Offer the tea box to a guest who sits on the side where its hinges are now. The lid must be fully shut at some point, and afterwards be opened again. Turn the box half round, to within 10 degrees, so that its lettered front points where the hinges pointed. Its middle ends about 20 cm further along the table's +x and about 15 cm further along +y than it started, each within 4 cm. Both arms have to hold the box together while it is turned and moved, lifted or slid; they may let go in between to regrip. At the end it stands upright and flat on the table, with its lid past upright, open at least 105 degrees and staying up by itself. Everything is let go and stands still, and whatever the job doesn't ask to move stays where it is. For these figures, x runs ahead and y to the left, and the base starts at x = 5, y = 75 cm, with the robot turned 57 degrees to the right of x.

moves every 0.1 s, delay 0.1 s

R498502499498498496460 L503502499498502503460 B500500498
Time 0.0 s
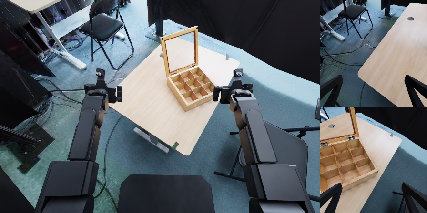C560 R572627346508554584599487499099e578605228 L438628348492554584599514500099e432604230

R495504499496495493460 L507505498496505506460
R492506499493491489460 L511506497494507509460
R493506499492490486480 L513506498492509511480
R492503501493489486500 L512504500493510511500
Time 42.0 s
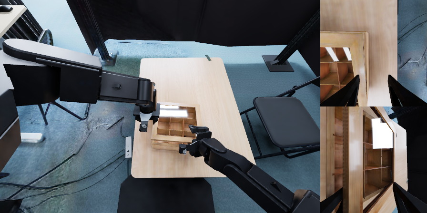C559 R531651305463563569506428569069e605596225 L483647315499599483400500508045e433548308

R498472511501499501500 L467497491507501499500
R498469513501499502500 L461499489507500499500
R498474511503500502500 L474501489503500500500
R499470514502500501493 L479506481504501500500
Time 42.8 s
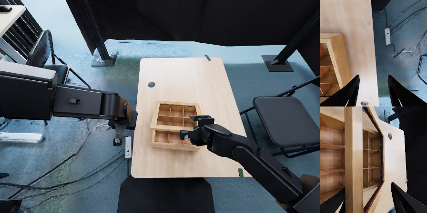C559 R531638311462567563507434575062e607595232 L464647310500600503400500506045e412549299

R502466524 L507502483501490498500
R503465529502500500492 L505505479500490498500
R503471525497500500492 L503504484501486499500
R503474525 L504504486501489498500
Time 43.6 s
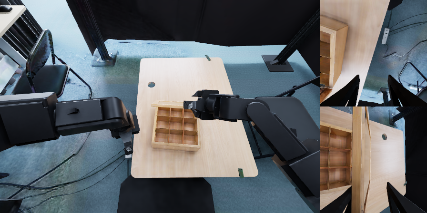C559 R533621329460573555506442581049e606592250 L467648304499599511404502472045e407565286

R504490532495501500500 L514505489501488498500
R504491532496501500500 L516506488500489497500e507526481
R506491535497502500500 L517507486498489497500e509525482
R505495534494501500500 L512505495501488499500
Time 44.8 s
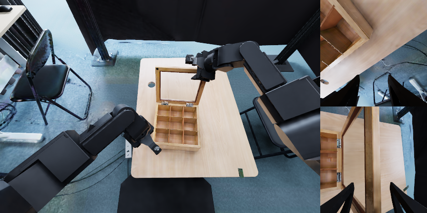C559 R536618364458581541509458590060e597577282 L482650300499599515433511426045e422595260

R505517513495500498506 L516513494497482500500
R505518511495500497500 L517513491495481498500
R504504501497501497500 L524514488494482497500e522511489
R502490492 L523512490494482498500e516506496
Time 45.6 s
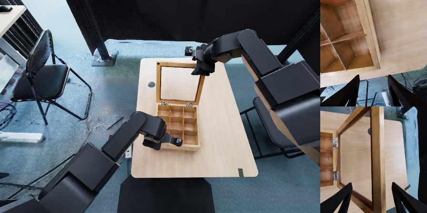C559 R536616369460584537509464593065e593573288 L495655299498600508470507405045e437604252

R499491492 L509507491497494499500e504502498
R500494492 L504508491497497501500
R500499492 L503506493498498501500
R501502494 L507506492497495500500
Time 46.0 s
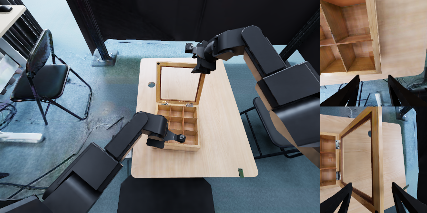C559 R535611367459583537509463592065e594574287 L497656299498600506479506402045e439604251

R501504494 L509506492496493500500
R501504495 L510508490495492499500
R502504495 L509509490495491499500
R502504495 L505508490496495500500
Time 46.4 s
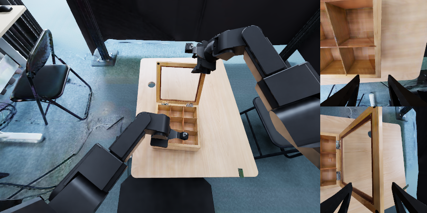C559 R535611367459583537509463593065e594574287 L500657299498600504489504401045e442605251

R502504496 L504506490
R502502498 L502505492
L502504492
L502504492
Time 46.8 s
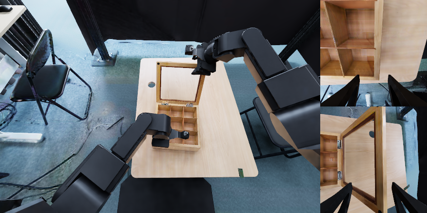C559 R535612366459583537509463593065e594575286 L500657299497600503491502400045e443606250

L502504492
L502504494
L501502496
hold
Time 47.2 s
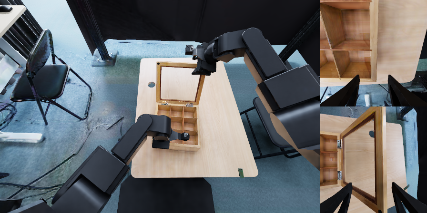C559 R535612366459583537509463593065e594575286 L501658297497600501491501400045e444606249

hold
hold
hold
hold
R502500489501498499480
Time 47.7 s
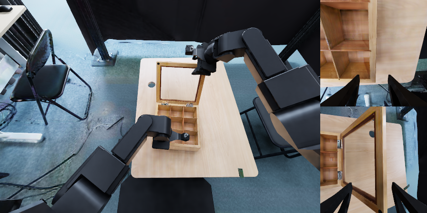C559 R536612366459583537509463593065e595575285 L501658297497600501491501400045e444606249

R503499478502497498480
R504501470505492495489
R503500470508488491500
R504501472509486488500 L500500501
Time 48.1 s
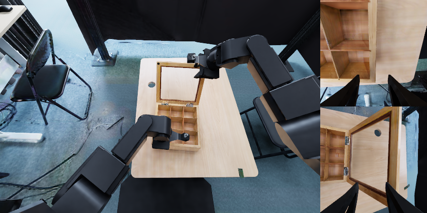C559 R538613357461584537501460592045e598578280 L501658297497600501491501400045e444606249

R502503471507485489500 L500501501500500501500
R503508471505484488500 L500500501
R505510472505484488500
R504512474504484488500e519484500 L500500501
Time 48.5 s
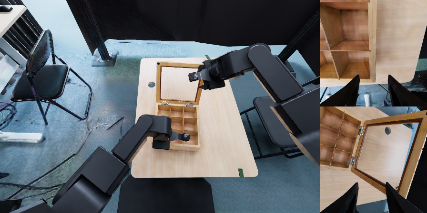C559 R540616345469587537472454584045e606576276 L501658297497600501491501400045e444606249

R505515473503484488500e518482502 L500500501501500501500
R507516477502484487500
R505510484503484488500 L501500501e497498506
R503511487502483489500 L501500501500500501500e497498507
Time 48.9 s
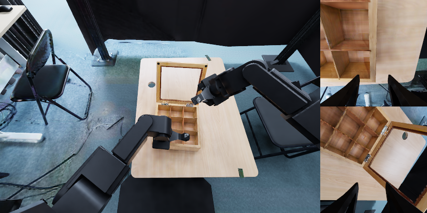C559 R543625334476592532448460575045e612571276 L501658297497600501493501400045e444606249

R505515485500483489500
R508518487499484489500 L497499505
R507518489498483490500e499476520 L498499505
R506519491497483490500e495475524 L498500503501500502500
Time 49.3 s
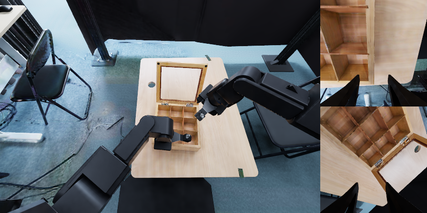C559 R544632326480595524429469563045e613565280 L502658296497600501491501400045e444606249

R509520494497484489500 L498501501
R510523497496484490500
R509525498495485491500
R509525502494485491500 Le496498506
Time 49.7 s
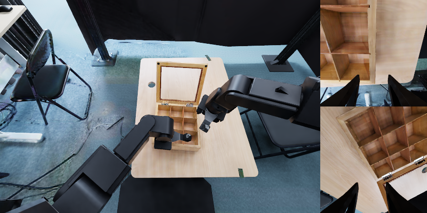C559 R547641320486598513413482545045e610558287 L502658296496600501491501400045e444606250

R504525503494485492500 Le496497507
R505514508498491493500
R506512509498493494500 L501500500500500501500
R505513509496491496500
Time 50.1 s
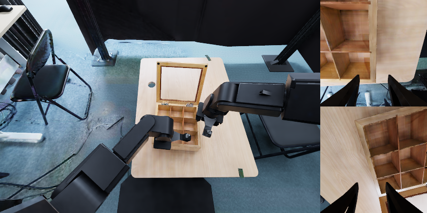C559 R548650317492600501405492530045e603555294 L501658297494600502491501400045e443605252

R504514511497491495500 L503500500
R504507512500495496500
R504505513500496497500 Le496497507
R503504513499496497500 Le495497507
